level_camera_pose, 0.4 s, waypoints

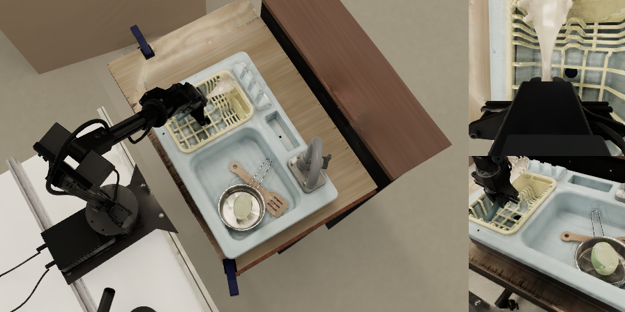R -85 945 407, 10 94 33, 53 23 -81, 13. Camera 1031, 0 96 30, 100 0 0
R479736352510594533553523419013

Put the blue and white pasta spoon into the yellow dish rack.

R478739352509594532553522418027
